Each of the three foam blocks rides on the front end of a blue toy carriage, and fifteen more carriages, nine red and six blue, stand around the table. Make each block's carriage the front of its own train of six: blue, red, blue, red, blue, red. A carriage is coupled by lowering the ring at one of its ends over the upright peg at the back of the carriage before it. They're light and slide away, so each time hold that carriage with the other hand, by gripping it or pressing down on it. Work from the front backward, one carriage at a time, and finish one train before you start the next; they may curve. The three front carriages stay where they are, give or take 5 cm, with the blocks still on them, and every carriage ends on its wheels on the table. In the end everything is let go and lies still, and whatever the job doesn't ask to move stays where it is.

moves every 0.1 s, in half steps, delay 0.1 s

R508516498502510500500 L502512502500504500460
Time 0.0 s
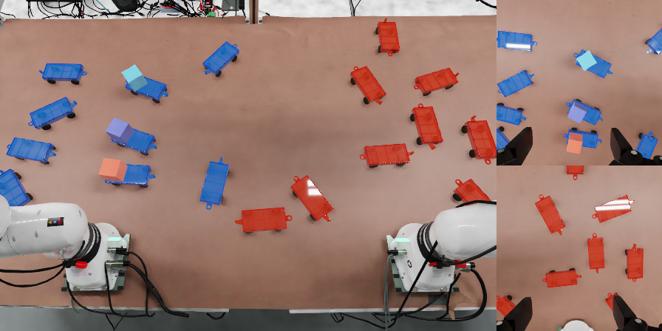C570 R641632398502600491600498496089e634589290 L381636411499600497600501505088e371589297

R516534496504520498500 L504522502500510500460
R528558492508534496500 L508544506500520500460
R536574481512544496500 L512562508502530500460
R540578471512546494500 L518578508502538500460
R541576463512548494500 L520588506502544500460
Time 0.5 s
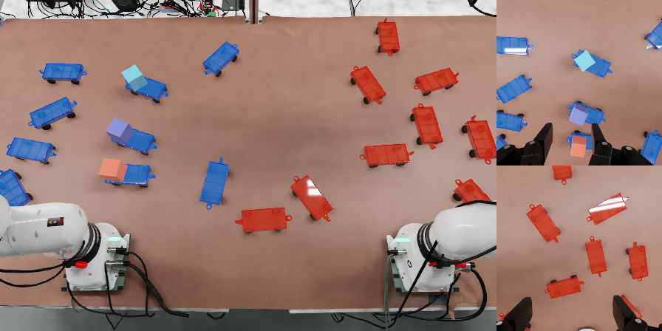C570 R645641400502600494598497481089e635589288 L381642412499600497600501496040e371589297

R533558461510538494500 L518574500502538500468
R533556463512538492500 L518574498502540500484
R533558467512542490500 L518576500502544500491
R530548471510536490500 L516560498502538500500
R532554471510538490500 L516566500502540500500
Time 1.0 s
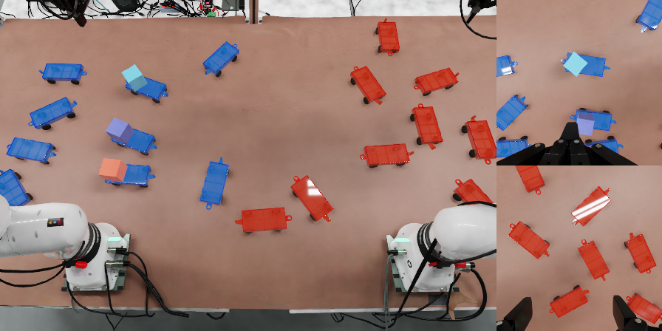C570 R651655397504600498588496454089e635587279 L385660414499600497595500469000e372589297

R536556471510542490500 L518572502504544500500
R532544475508534490500 L516560504504536500500
R534550473508538490500 L518568504502540502500
R538554473510542488500 L520574506502544502500
R530540477508534488500 L516558508502538502500
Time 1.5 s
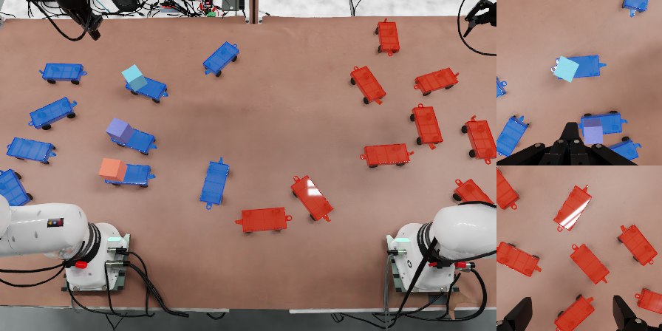C570 R657666395509600500575494434089e635587276 L388673415499600498585500447000e372589298

R532546473508536488500 L514566510502540502500
R534550473508542486500 L514570512502546502500
R542558473508550484500 L516580514502554502500
R544566471508552482500 L518586514502556502500
R546566473508554482500 L520588516502558504500
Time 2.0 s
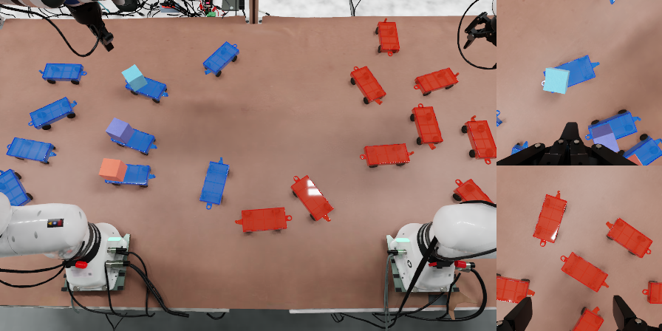C570 R663677392515599500556491418089e635587275 L391685416500600498569499428000e372590301

R546566475506554482500 L520586516502558504500
R546566479504554484500 L522580516502558504500
R548566483504554484500 L522576516502558502500
R548568487502554482500 L520572518504560502500
R550568489500554482500 L518568518504560502500
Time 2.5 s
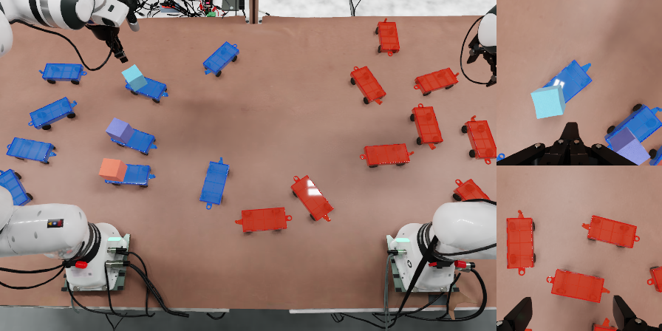C570 R672691387524597494520489403089e635587278 L396703419500600499536499407000e373593309

R548566491500552482500 L518564516502558502500
R548564491498552482500 L520560516502558502500
R548562491498552484500 L520558518502558502500
R550560493498554484500 L520556518502558502500
R552556497496554484500 L520556518502558502500
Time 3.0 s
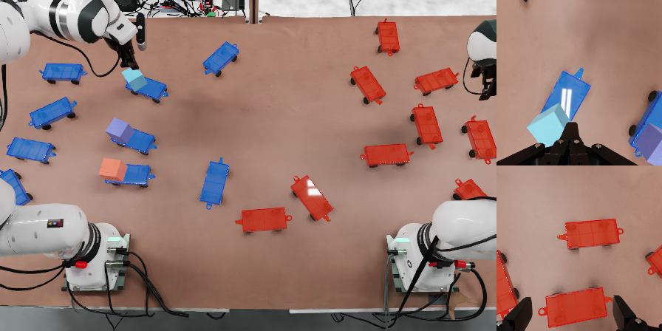C570 R679704383528594483484487402089e637589288 L400715420501600499501499400000e373597315

R552552499494554484500 L520556520502558502500
R554550499492554484500 L520566522502558502500
R554548497490554484500 L520578524502558500500
R544530499492538486500 L514560522502542500500
R544528499490538488500 L508566520502528500500
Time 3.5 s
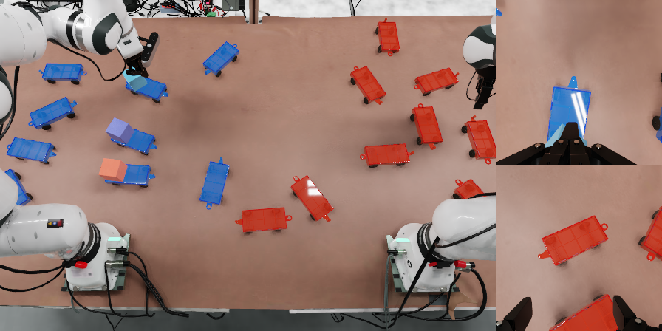C570 R686715381527591470453485413089e641592299 L404728422500600499468499405000e372601322

R544528495490542488500 L502572520502516500500
R538518497492534490500 L500554518502512500500
R540526497492538490500 L500548516502508500500
R540530495490544490500 L498542516502506502500
R542536491488552492500 L496524516502506502500
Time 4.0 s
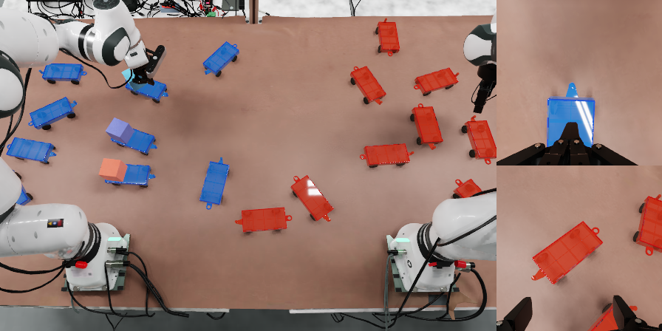C570 R693721379525588460434485427089e644597308 L405740422501600499463499407000e372606328

R542540493486556494500 L496512514
R542540495486558496500 L494502514
R542540497486558496500 L494498514
R540536499486558496500 L494496514
R540532499486558496500 L494498512
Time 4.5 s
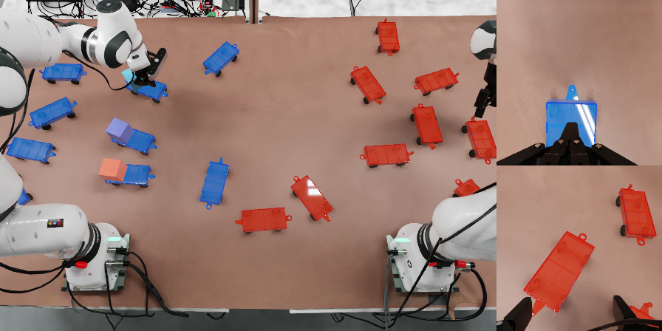C570 R701728375512583446413483454089e650605319 L405741422501600498462499407000e372607330

R538528499486558498500 L494498512
R538524499486558500500 L494498512
R538524499486554500500 L494498512
R536524501486552500500 L494498512
R524516506490536500500 L494498512
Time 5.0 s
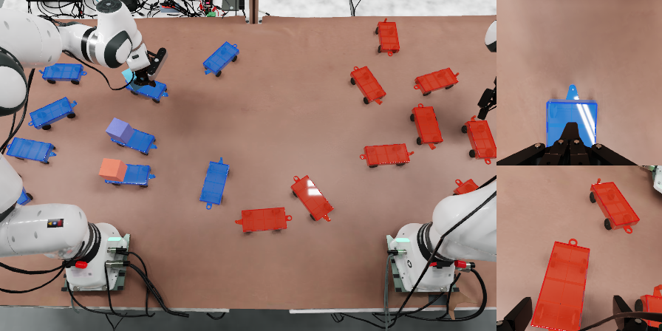C570 R708733372493578438403481487089e657615328 L405741423501600499462499408000e372607330

R510520510494522502500 L494498510
R498520512498512502500 L496500506
R492518512498510500500 L498502504
R492516510500508500500
R494514510500506500500
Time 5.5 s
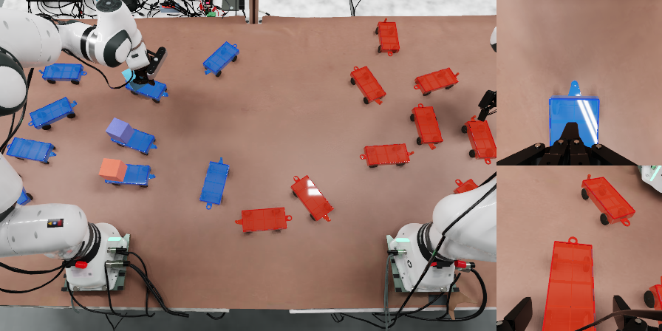C570 R710738372488576437402481495089e660621331 L404741424500600500461500408000e372607330

R494516510
R494518512
R494518512502506500500
R494514512502506500500
R496508512502506500500
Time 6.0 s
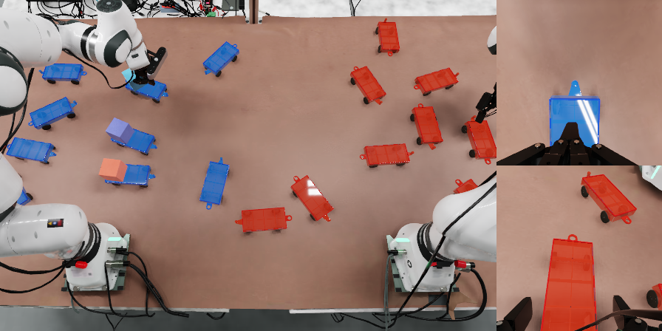C570 R710741372488576436402480495089e661622332 L404741424500600500461500408000e372607330

R496504512
R496500514502506500500
R496500512502506500500
R496500512
R496502510
R496502510
R496502510
R496502510
R496500510
R498500508
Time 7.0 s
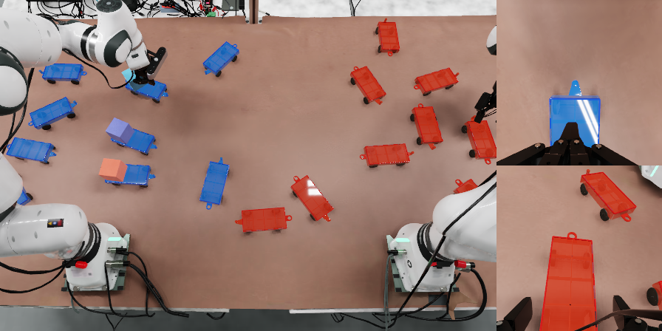C570 R710741373487576437402480496089e661623333 L404741424500600500461500408000e372607330

R500500504
hold
hold
hold
hold
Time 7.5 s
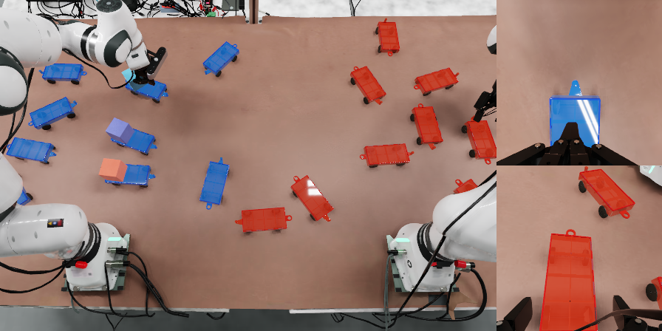C570 R710742373486577437402480497089e661623333 L404741424500600500461500408000e372607330

hold
R498496500
hold
hold
hold
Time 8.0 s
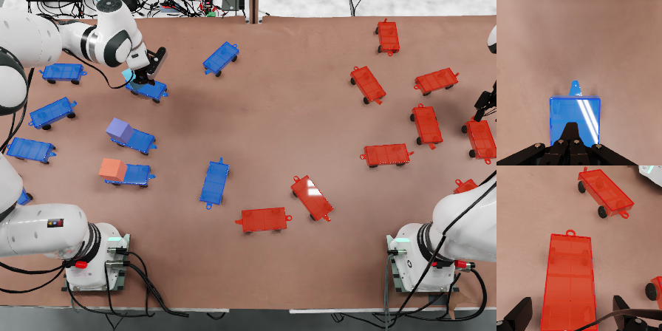C570 R710741374486577437402480498089e661623333 L404741424500600500461500408000e372607331

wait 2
R506504502 L500506500
R512506504500498500500 L500512500
R512508504 L500518500
R508510502 L500524498
R506510500 L500524498
R502512500 L498524500
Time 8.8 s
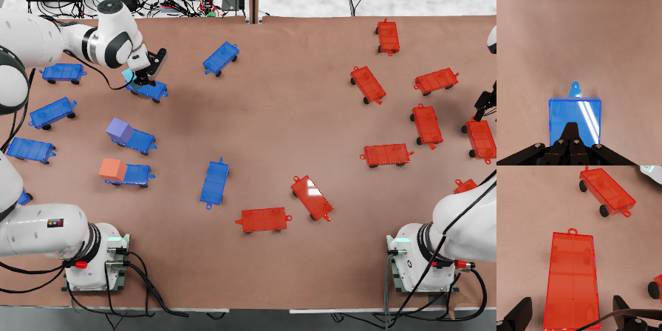C570 R711742374486576437402481498089e661625334 L404743424501600500460500408000e372608332

R502516500 L498522500
R500522500 L496520500
R498526502 L496518502
R498530504 L496518502
R498536504 L496516502
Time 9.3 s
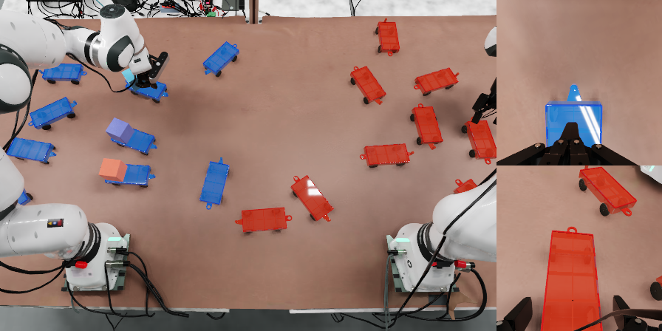C570 R710745373486576436402480498089e662626335 L405747424501600499460500409000e371610333

R496542506 L494516502
R494546506 L494516502
R492550506 L494516504
R492540506 L494514504
R494532506 L494516502
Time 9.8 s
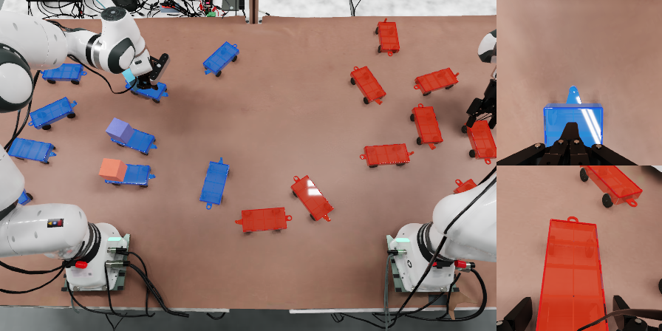C570 R709752373485576436402480498089e662629336 L405748424501600499459500409000e371611334

R496518506 L494518502
R498508508 L494518502
R498504508504498498460 L494518502
R498502508504498498460e490496502 L494518502
R498504508504498498460 L494518502
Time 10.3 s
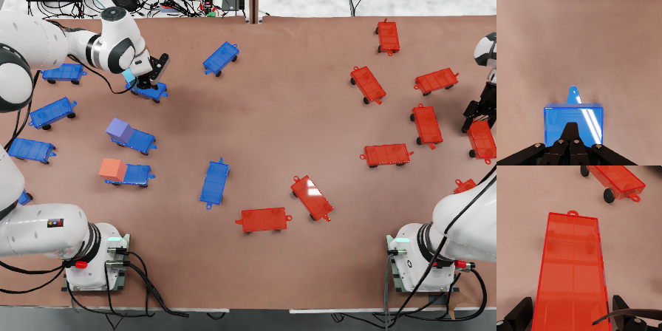C570 R709755373486576436402480498076e662631337 L405748424501600500459500409000e371611334

R498504506504498498460 L494518502
R500504504502498498460 L494518500
R502504502502498498460 L496518500
R504504500 L496518498
R504504500 L496518498
R502504500 L496518498
R502504502 L496518498
R506486502 L496518498
R510468502 L496518498
R508438502 L496518498
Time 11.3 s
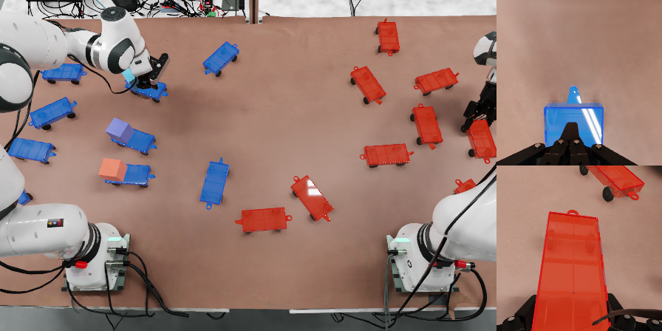C570 R709754374486576437402480498076e661630337 L405748424501600500460501409000e371611334

R504412500502496500490 L496518498
R500420498 L496518498
R480416496502486500490 L496518498
R464416495502478500490 L496518498
R450414489500470500490 L496518498
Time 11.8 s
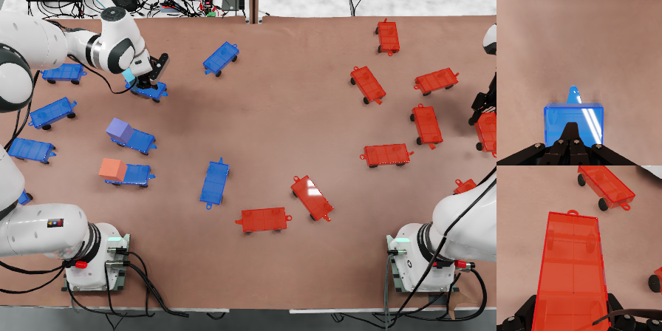C570 R708742377486577438402481497076e659625335 L405748424501600500460501409000e371611334

R460430481498472500490 L496518498
R448440479498466500490 L496518498
R438450477498460500490 L496518498
R436460477498458500490 L496518498
R424468481500454500490 L496518498
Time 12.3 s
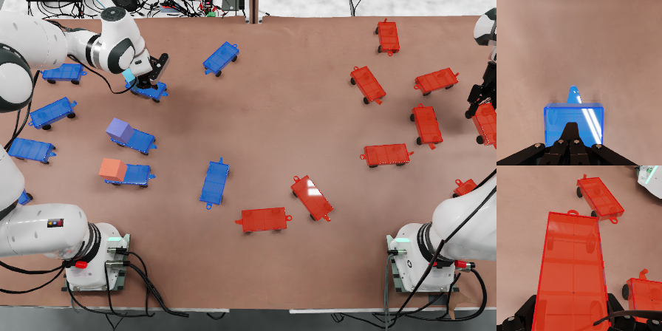C570 R697733378496576435404480483076e651617332 L405748424501600500460501409000e371611334

R420474485502450500490 L496518498
R432480485502454500490 L496518498
R430482485504452500490 L496518498
R428486487504448500490 L496518498
R438488487504452500490 L496518498
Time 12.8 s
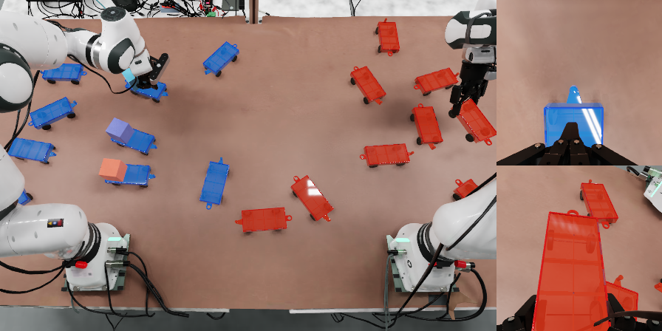C570 R681731379511576436410480461076e643611328 L405748424501600500460501409000e371611334

R432488487502452500490 L496518498
R428488489502450500490 L496518498
R440488491502452500490 L496518498
R434488493504450500490 L496518498
R438488493504452500490 L496518498
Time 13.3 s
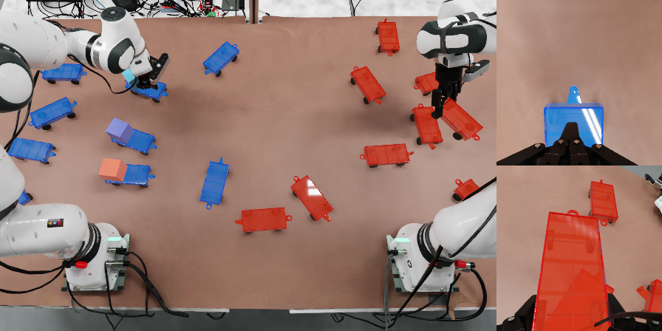C570 R666731380526576440422480441076e636607324 L405748424501600500460501409000e371611334

R442488493504454502490 L496518498
R464488491504462500490 L496518498
R472488492502466500490 L496518498
R480488492502468500490 L496518498
R480488494502470502490 L496518498
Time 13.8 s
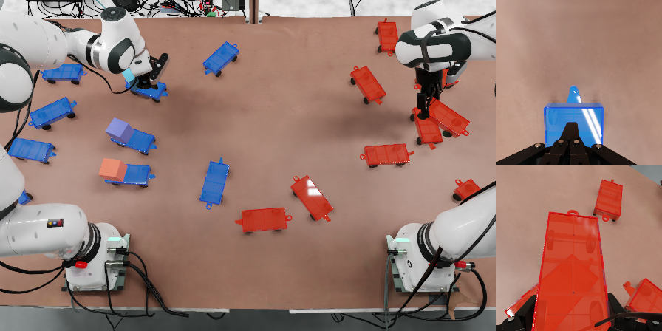C570 R655731381535576445433480429076e631605322 L405748424501600500460501409000e371611334

R480488494504472500490 L496518498
R484488494504474500490 L496518498
R488488494504474500490 L496518498
R490488494504476500490 L496518498
R492488494504476500490 L496518498
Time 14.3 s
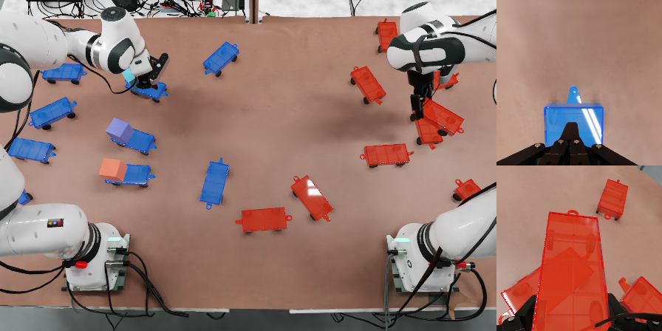C570 R651731381539576448438479424076e630604321 L405748424501600500460501409000e371611334

R490488494502476500490 L496518498
R496488494502478500490 L496518498
R500488494504480500490 L496518498
R506486494504484500490 L496518498
R508486494504484500490 L496518498
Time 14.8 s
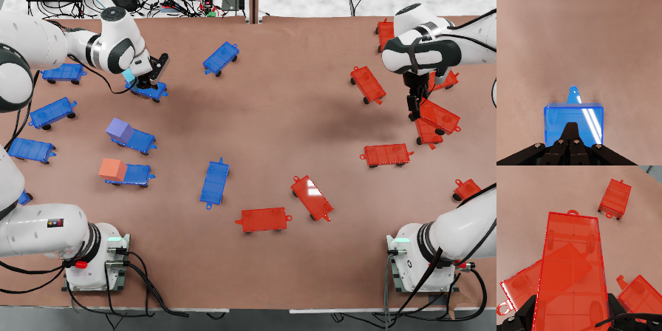C570 R648731381541576449441479422076e629604320 L405748424501600500460501409000e371611334

R510486492504484500490 L496518498
R510488492502484500490 L496518498
R510488492502484500490 L496518498
R508488494502486500490 L496518498
R508488494504486500490 L496518498
R508488494504486500490 L496518498
R508488494504486500490 L496518498
R508488494504486500490 L496518498
R508488494504486500490 L496518498
R506488490502488500490 L496518498
R504492490500492500490 L496518498
R502496492 L496518498
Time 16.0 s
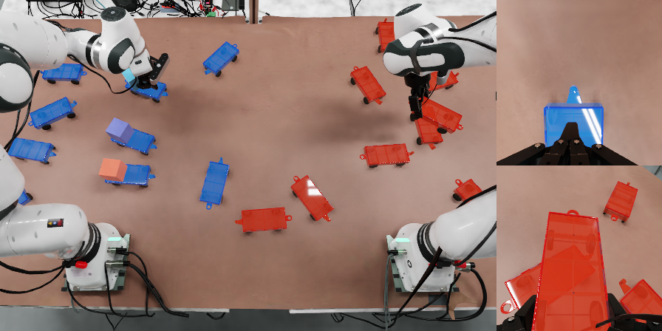C570 R649729381543577453445481418076e629602318 L405748424501600500460501409000e371611334

R504502496 L496518498
R504504500 L496518498
R504506500 L496518498
R502504500 L496518498
R502504500 L496518498
R502504500 L496518498
R502504502 L496518498
R502504502 L496518498
R502504502 L496518498
R502504502 L496518498
R472504504500486500490 L496518498
R444504507500472500490 L496518498
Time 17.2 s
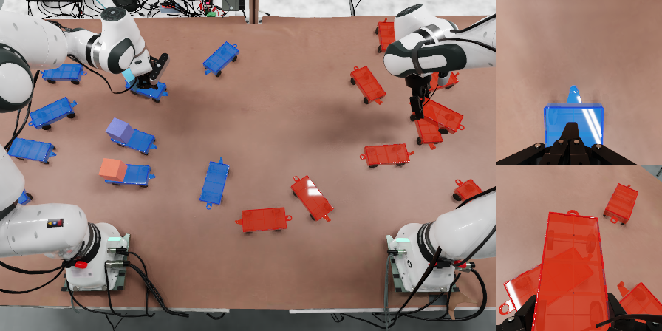C570 R649729381544577454447481417076e628601317 L405748424501600500460501409000e371611334

R432504507500470500490 L496518498
R418500505500464500490 L496518498
R416496505500462500490 L496518498
R428494505500466500490 L496518498
R426494505500466500490 L496518498
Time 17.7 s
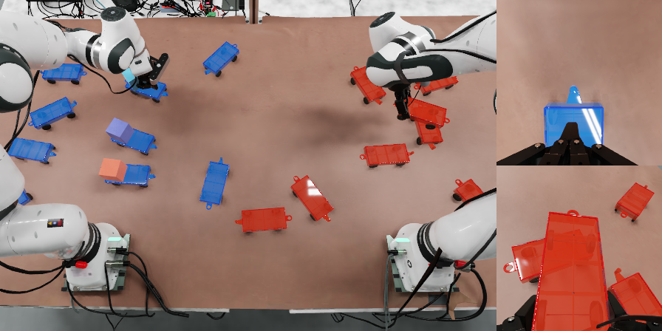C570 R635730382553577464466480408076e624601316 L405748424501600500460501409000e371611334

R424496507500464500490 L496518498
R432496507500466500490 L496518498
R426498507500464498490 L496518498
R422496507500462498490 L496518498
R430496507500468500490 L496518498
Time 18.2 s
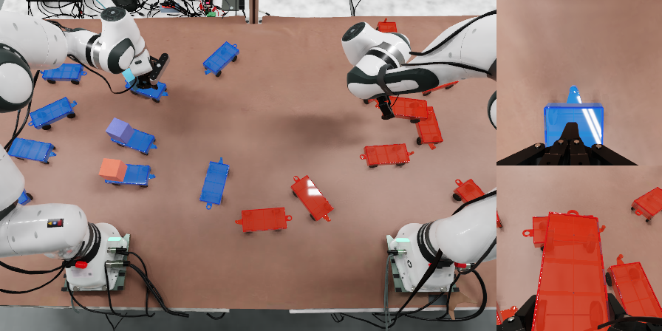C570 R619730384561577479491481402076e619600314 L405748424501600500460501409000e371611334

R426498507500466500490 L496518498
R422498511498464500490 L496518498
R432498511498466500490 L496518498
R424500509500466500490 L496518498
R418502513500464500490 L496518498
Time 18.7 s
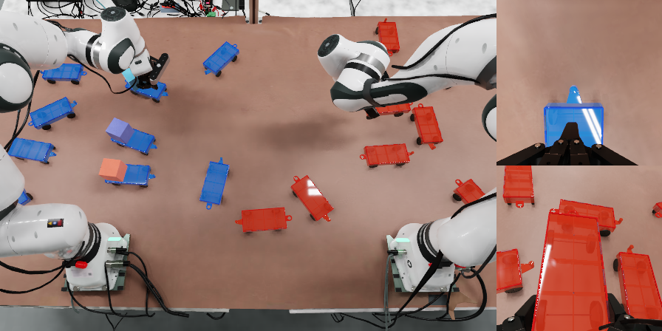C570 R605729386563577492511481403076e615600312 L405748424501600500460501409000e371611334

R428502511500468500490 L496518498
R422504511498466498490 L496518498
R416504515498464498490 L496518498
R424506515498468498490 L496518498
R416510517498466500490 L496518498
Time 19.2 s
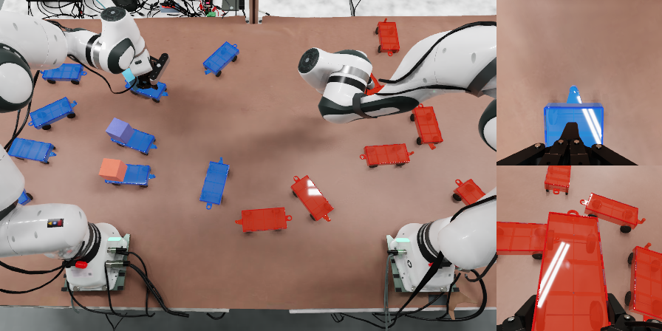C570 R591728387563577508534481408076e612600310 L405748424501600500460501409000e371611334

R410512522498464500490 L496518498
R418512521498468500490 L496518498
R414512521498468498490 L496518498
R408512524498466498490 L496518498
R414514523498470498490 L496518498
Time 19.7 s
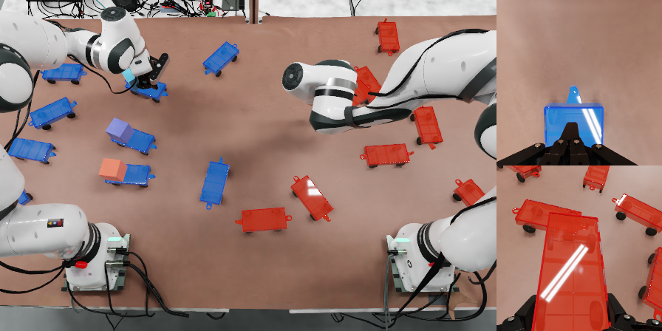C570 R576728388560577523555482419076e608601309 L405748424501600500460501409000e371611334

R410514524498468498490 L496518498
R404514524498466498490 L496518498
R414514523498470500490 L496518498
R410514522498468500490 L496518498
R406514524498466500490 L496518498
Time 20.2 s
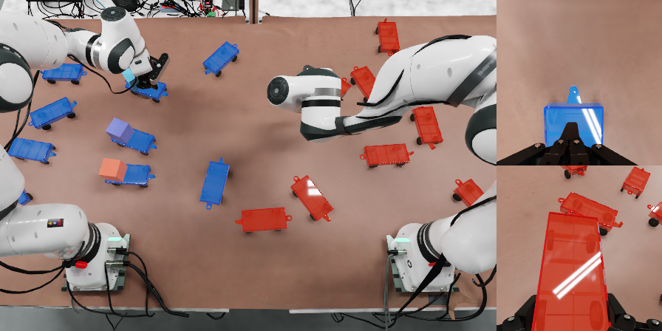C570 R560728390553576537573481434076e604603310 L405748424501600500460501409000e371611334

R414514521498470498490 L496518498
R410514522498468498490 L496518498
R404514522498466498490 L496518498
R412514522498470500490 L496518498
R408514522498468500490 L496518498
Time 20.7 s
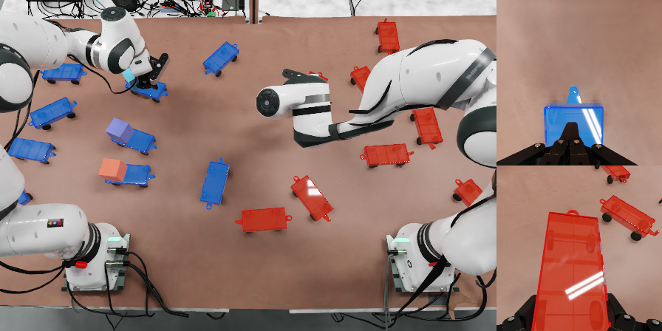C570 R545728392543576548586481453076e601605311 L405748424501600500460501409000e371611334

R404514524498466500490 L496518498
R412514522498470500490 L496518498
R408516522498470498490e464532517 L496518498
R402516524498466498490e462534519 L496518498
R410516524500470498490 L496518498
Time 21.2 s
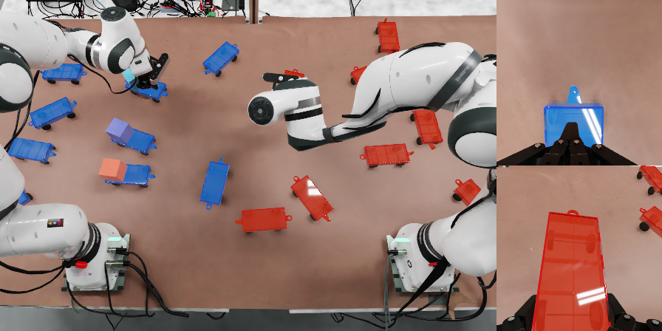C570 R528727393529577557595481477076e598607312 L405748424501600500460501409000e371611334

R408516526500468500490 L496518498
R406516528500466500490 L496518498
R416516527500470500490 L496518498
R412516529500470500490 L496518498
R404516528500468500490 L496518498
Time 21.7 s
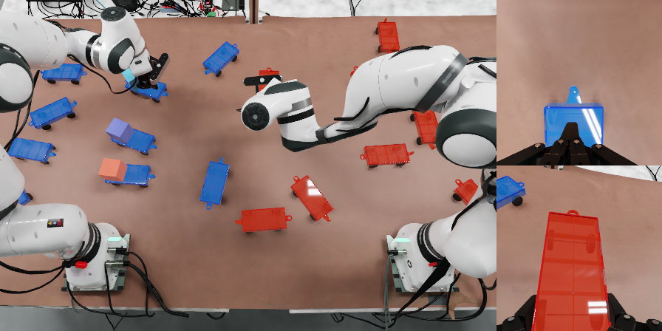C570 R514727394516577562598481498076e595610313 L405748424501600500460501409000e371611334

R410516526500470500490 L496518498
R406516526500470500490 L496518498
R400518528500466500490 L496518498
R408516526498470500490 L496518498
R404518528498470500490 L496518498
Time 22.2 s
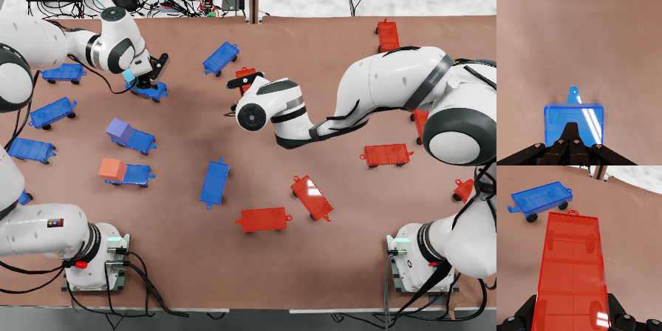C570 R498727396501577564596481521076e592614316 L405748424501600500460501409000e371611334

R400518528500468500490 L496518498
R408518526500470500490 L496518498
R404520526500470500490 L496518498
R398520528498466500490 L496518498
R406518528498470502490 L496518498
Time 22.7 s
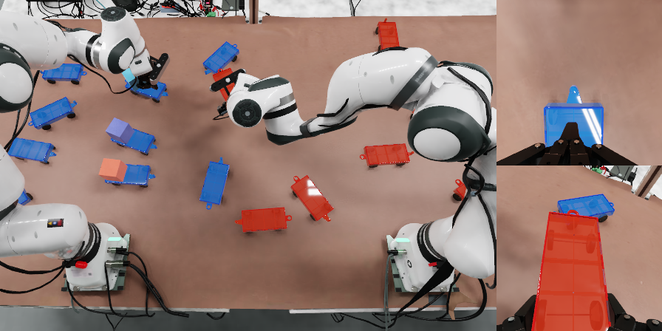C570 R483727397487577563588480543076e589620320 L405748424501600500460501409000e371611334

R402520530498470502490 L496518498
R400522530498468502490 L496518498
R410522528498472502490 L496518498
R406526530498470504490 L496518498
R402530530496468504490 L496518498
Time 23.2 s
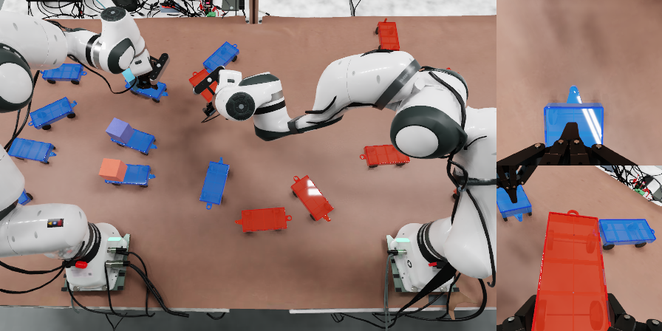C570 R465727399472576558573478564076e584630324 L405748424501600500460501409000e371611334

R412530529494472504490 L496518498
R411542532494472504490 L496518498
R411552532492474504490 L496518498
R414558529492474504490 L496518498
R438552529492484504490 L496518498
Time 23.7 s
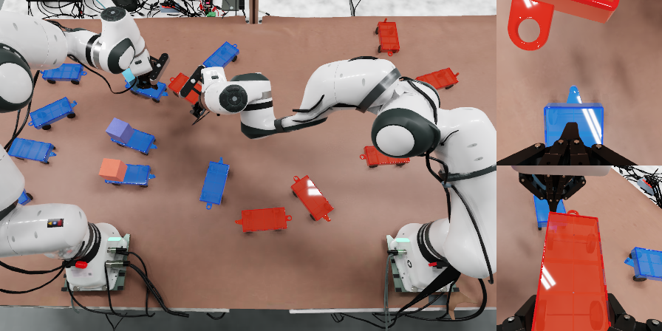C570 R450730400459576551555476580076e580643328 L405748424501600500460501409000e371611334

R458560527492494504490 L496518498
R472562524492500504490 L496518498
R478560518492502504490 L496518498
R482556514492502504490 L496518498
R484552512492502504490 L496518498
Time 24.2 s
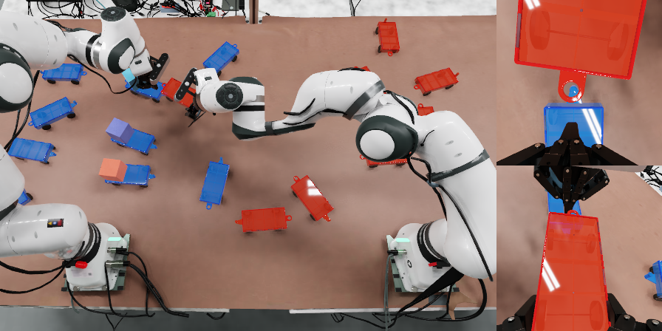C570 R445737402456576548550477583076e577655329 L405748424501600500460501409000e371611334

R490542512492504504490 L496518498
R492538512492506502490 L496518498
R496538512492506502490 L496518498
R496540512492506502490 L496518498
R498542510492506502490 L496518498
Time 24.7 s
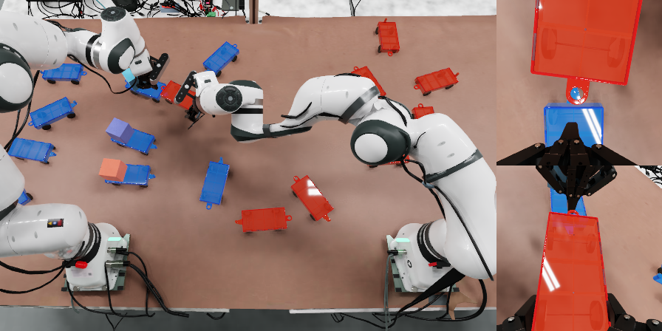C570 R443740402455576547550478584076e576659329 L405748424501600500460501409000e371611334

R498544510494506502490 L496518498
R498538510494506502490 L496518498
R498532510494506502490 L496518498
R500526512494506502490 L496518498
R500522514494506502490 L496518498
